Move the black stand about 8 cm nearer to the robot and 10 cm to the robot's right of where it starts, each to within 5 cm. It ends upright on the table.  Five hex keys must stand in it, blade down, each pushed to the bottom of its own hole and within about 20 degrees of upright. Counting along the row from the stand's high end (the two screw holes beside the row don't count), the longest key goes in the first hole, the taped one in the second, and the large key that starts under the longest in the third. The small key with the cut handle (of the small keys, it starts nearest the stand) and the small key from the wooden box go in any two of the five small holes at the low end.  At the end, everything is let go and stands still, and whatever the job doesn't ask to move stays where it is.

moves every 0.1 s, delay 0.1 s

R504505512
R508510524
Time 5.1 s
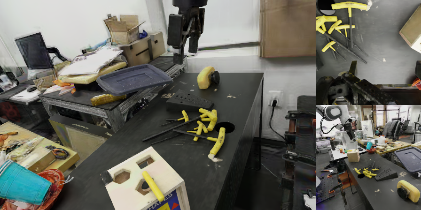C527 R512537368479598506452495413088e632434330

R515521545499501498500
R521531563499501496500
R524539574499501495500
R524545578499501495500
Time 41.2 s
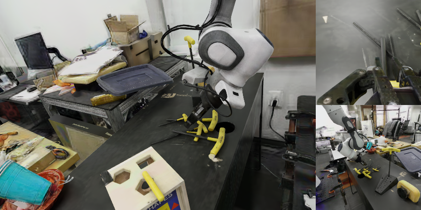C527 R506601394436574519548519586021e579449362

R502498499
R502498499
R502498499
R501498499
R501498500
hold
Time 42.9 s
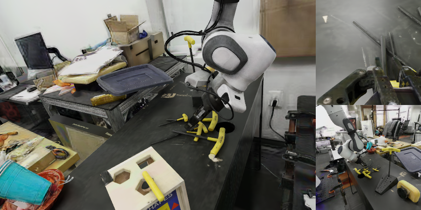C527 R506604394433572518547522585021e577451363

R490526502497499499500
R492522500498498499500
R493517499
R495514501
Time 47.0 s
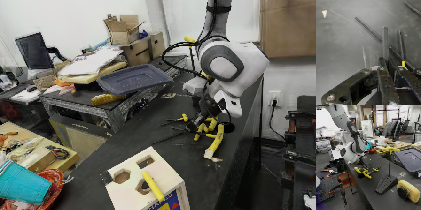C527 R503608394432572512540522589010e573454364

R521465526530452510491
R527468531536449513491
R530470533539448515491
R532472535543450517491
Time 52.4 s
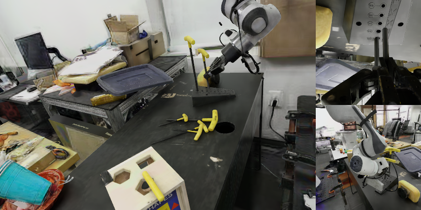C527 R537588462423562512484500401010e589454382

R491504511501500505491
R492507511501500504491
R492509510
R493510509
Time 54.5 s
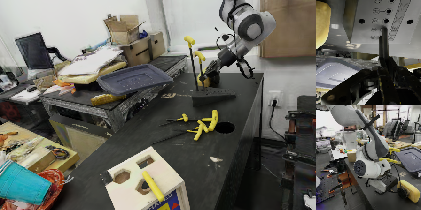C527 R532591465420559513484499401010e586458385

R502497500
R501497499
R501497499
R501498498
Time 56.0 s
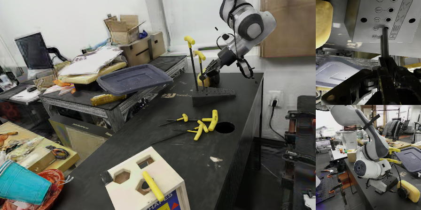C527 R532590465420558513484500401010e587458385

hold
R499501499
R498502500
R497503500
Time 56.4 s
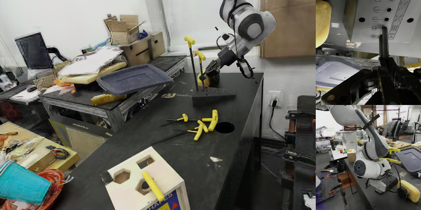C527 R532590464420558513484499401010e587458385

R496503501
R496504501
R496504502
R495505503
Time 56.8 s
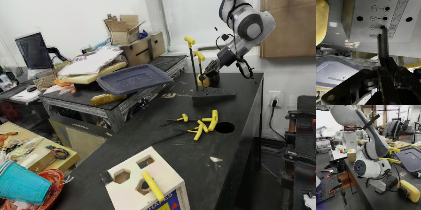C527 R531590464420558512484499401010e586458385

R495506503
R495507503
R494508504
R495509504
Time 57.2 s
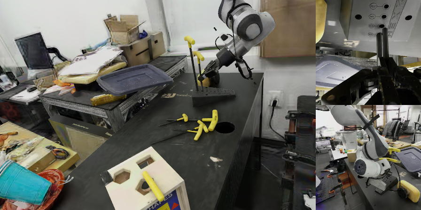C527 R530590463419558512484499401010e586458384

R496510504
R498512505
R499513505
R499513505
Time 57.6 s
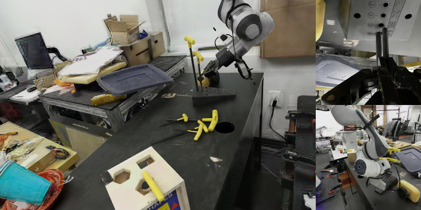C527 R530590463419558512484499401010e586458384

R499512505
R498511505
R498510506
R498509505
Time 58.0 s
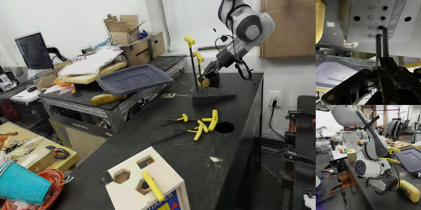C527 R530591463419558513484499401010e585458385

R498509505
R499509504
R499509503
R500509503
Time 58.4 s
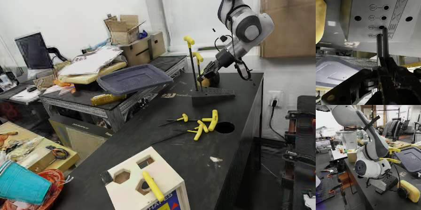C527 R529591464419557513484500401010e585459385

R501509502
R501509501
R502509500
R502509500
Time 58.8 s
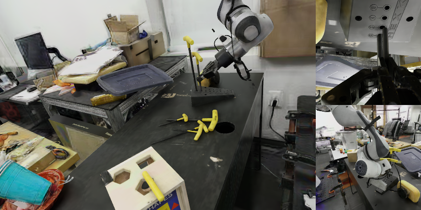C527 R529591465419557513484500401010e585459385

R502509499
R503509499
R503509499
R503506499
R503503499
R503499499
R503496499
R503493499
R503490499
R504490499
R505491500
R506491500
R507492500
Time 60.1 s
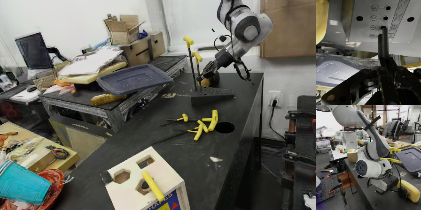C527 R529591465419557514483500401010e585459385

R508492501
R510493501
R509493501
R507491500
R506491499
R505491499
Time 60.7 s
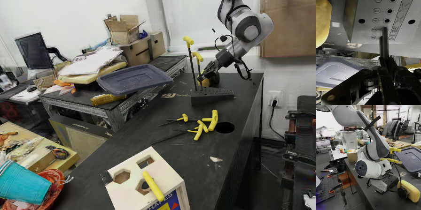C527 R530592466420558514483500401010e585459386

R505491499
R505491499
R505491499
R504491499
R501491498
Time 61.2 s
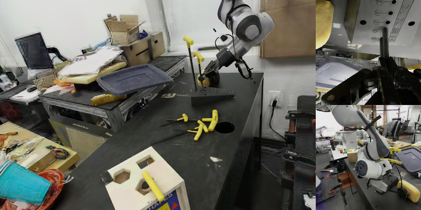C527 R531592466420559513484500401010e586459386

R499491497
R497492496
R498495496
R499497495
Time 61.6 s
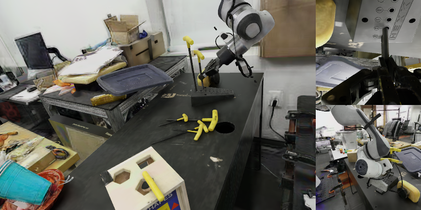C527 R531590467420559513484500401010e586458385

R499500496
R499501497
hold
hold
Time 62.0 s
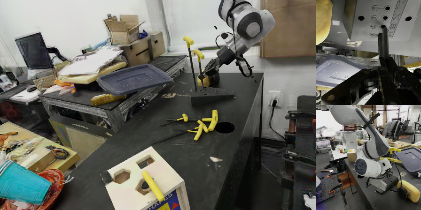C527 R531589465420559513484499401010e587458385

hold
R500500502
R500500502
R500500502
R500500502
R500500502
R500500502
R499501503
R498502504
R497503504
R497503504
R496504504
R496505504
R496505504
R496505504
R496505504
R496505504
R496505503
R497505503
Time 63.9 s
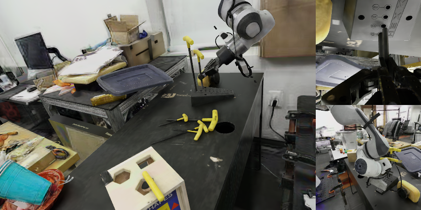C527 R531589466420558513484499401010e586458385

R498504502
R499503501
hold
hold
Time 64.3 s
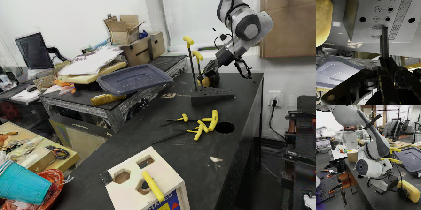C527 R530591466420559513484499401010e585459385

hold
R500498500
R501498499
R501498499
R501498499
R501498499
R501498499
R500499499
R499500500
R498501500
R497502500
R496503500
R496504501
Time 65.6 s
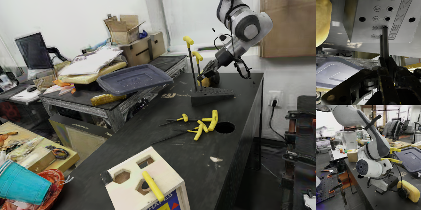C527 R529591466420558513484499401010e585459385

R497506501
R498507502
R499509502
R500510502
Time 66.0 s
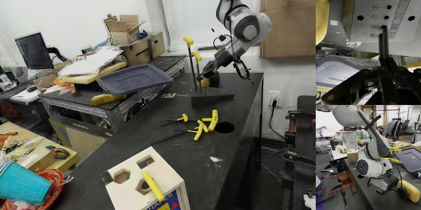C527 R529591466420558513483499401010e585459385

R500509503
R500508502
R500508502
R500508502
R500507502
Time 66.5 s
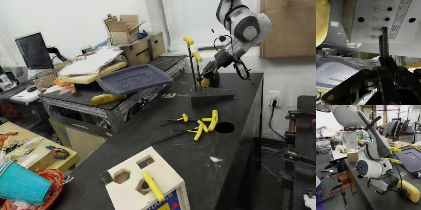C527 R529592466420558513483499401010e585460386

R500506502
R499504502
R499501502
hold
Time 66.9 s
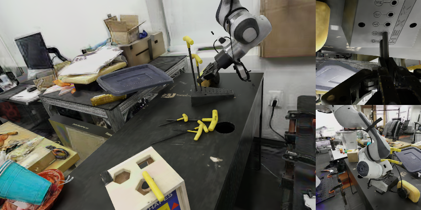C527 R529594466420559513484499401010e584461387

R500498501
R500497501
R500497501
R500497500
R500498500
R500498500
R500498500
R500498500
R500502500
R499505501
R499509501
R498513501
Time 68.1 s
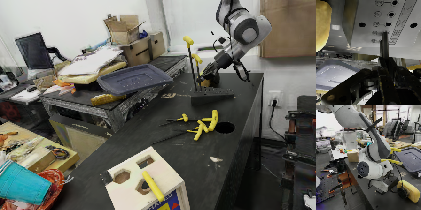C527 R529594467420558513483500401010e584461387

R498516501
R498519501
R498519501
R499518501
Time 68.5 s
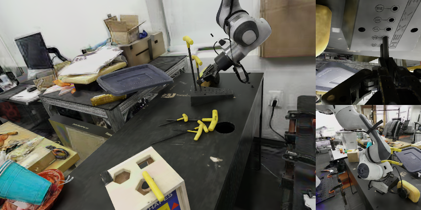C527 R528596467420558514483500401010e583463388

R499516500
R500515499
R500512499
R500509499
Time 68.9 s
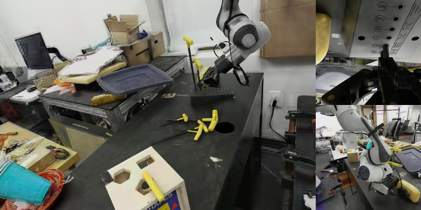C527 R528599467420558514483500401010e582465389

R500506498500499499514
R501504497500499499512
R501504497500500499512
R501504496e494502497
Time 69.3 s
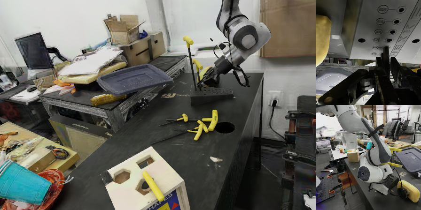C527 R528600467420558514484500401020e582466390

R502504496e494502497
R502505495
R502506495
R503506495
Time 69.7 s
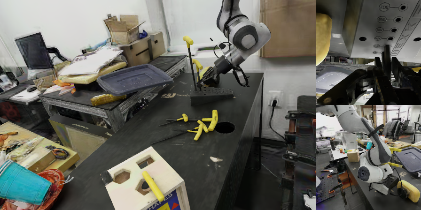C527 R528599468419557514483500401021e582466390

R502506494
R502505495
R501503496
R501501498
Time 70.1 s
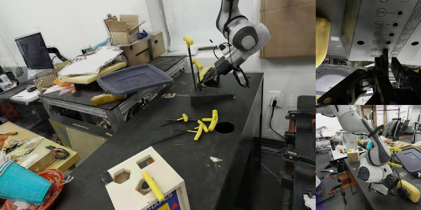C527 R528601466420559514484501401021e580466389

hold
R501498500
R501498500
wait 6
R510489498
R520481497
R528474488492502501500
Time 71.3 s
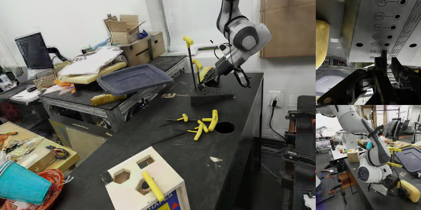C527 R530601466420559514483500401021e581466389

R532470479484504502500
R528472462466511503500
R523474448452517504500
R511478439442523502500
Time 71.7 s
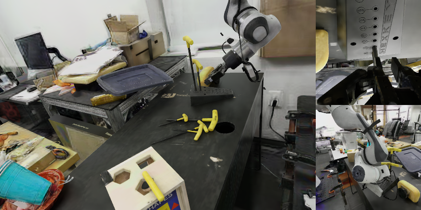C527 R538595461420560508476480405021e585460386

R502480436438526499500
R489483437437529495500
R478485438437530492500
R466489441439533488500
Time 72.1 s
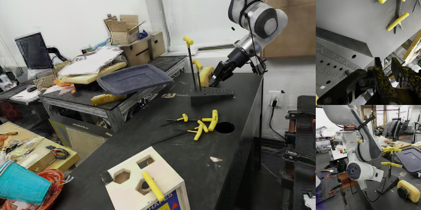C527 R538590444420559492455431443021e590454382

R460492447442533485500
R470496463458525486500
R465499469460528484500
R463502474460532482500
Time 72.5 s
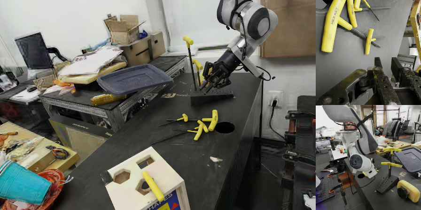C527 R527588429422560482439421502021e589450375

R470502482468527485500
R460505485467532484495
R455507490466536482495
R462506496473531485500
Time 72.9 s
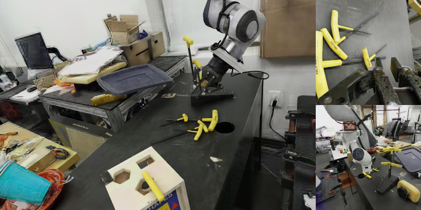C527 R516589421425564481436440548018e586449371

R452510501472535484500
R449515507470540483500
R457516510476534485500
R455523513477534486500
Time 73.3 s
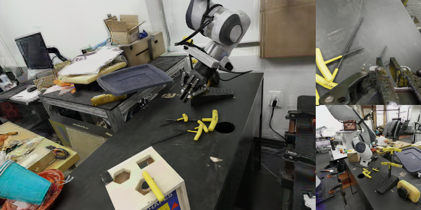C527 R504589418429569485452468582016e582450367

R454528517478537486500
R462535517484529488500
R469539514491519492500
R480533511496510495500
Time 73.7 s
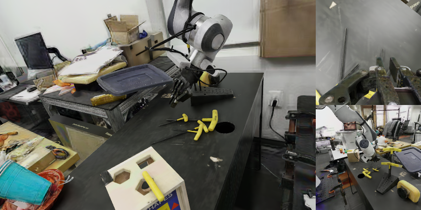C527 R493594420434574491477492597016e575454367

R489525511499506496500
R493515511500504497500
R493508510501503498500
R493504509502503498500
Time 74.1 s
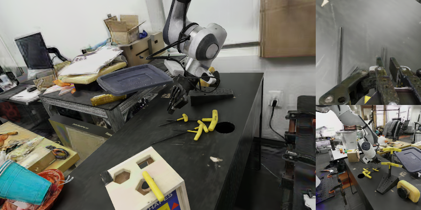C527 R491600420435576491482496598016e570459368

R494504509502502498500
R495505506e498505506
R496505503
R499505501
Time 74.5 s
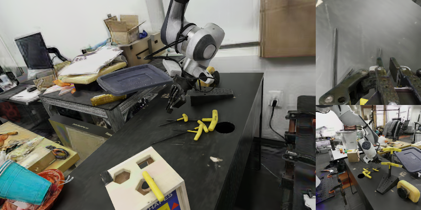C527 R489600422436577493483495598016e569460368

R501503502
R502500501
hold
R501498499
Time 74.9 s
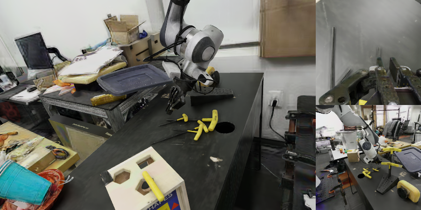C527 R489601423437577494484495599016e569461370

R500498498
R501498498
R501498499
R501498499
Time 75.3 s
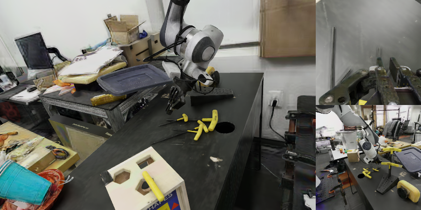C527 R489602423437577494484495599016e569461370

R501498499
R501498499
R499507499500504501500
R497517498500508501500
R495525498500510501500
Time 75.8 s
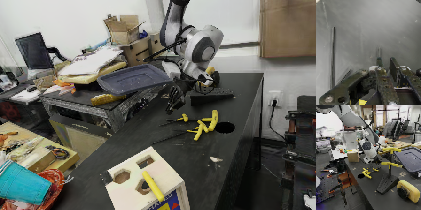C527 R489602423436577494485495599016e568461370

R495532498500510500500
R493531500501507499500
R491528502501504499500
R491522503
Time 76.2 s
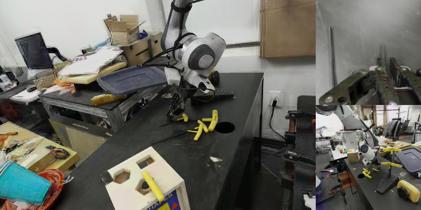C527 R488608421436577499494497600016e566464370

R492517504
R494514504
R496512503
R497511502
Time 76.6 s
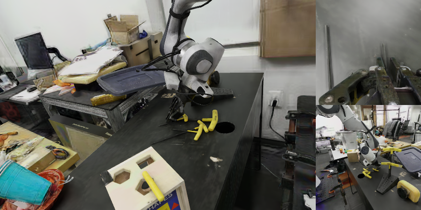C527 R487611421436577499494497600016e564467371

R498511501
R497510501
R497508502
R497507502
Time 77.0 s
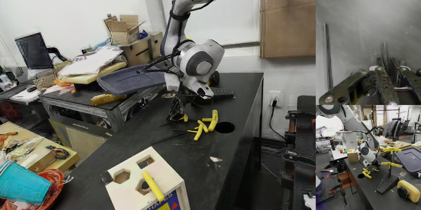C527 R487612421436577499495497600016e563468371

R497507502
R497507502
R497506501
R498505501
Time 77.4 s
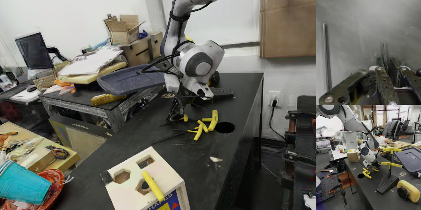C527 R487613421436577500495496600016e563468371

R500503502
R501502502
R502502501
R502502501
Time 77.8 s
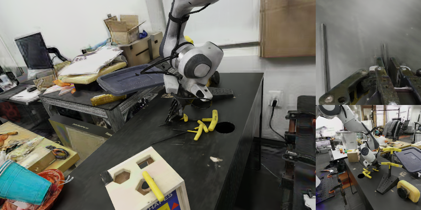C527 R486614421436577501495495600016e562469371

R502502501
R502502500
R502502500
R502502500
R502502500
R502502500
R502500500
R502498500
R502498500
R502499499
R502499499500500500484
R502499499500500500484
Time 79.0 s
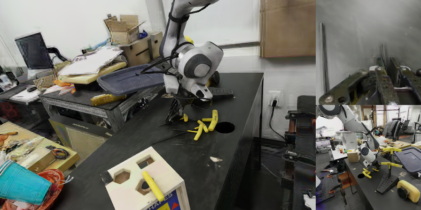C527 R486614422436577501495495600015e562469371

R501499499500500500487
R501498498
R501498498
R501498498
R501498498
R501498498
R501498498
R501498498
R501498498
R501498498
R501498498
R500498498
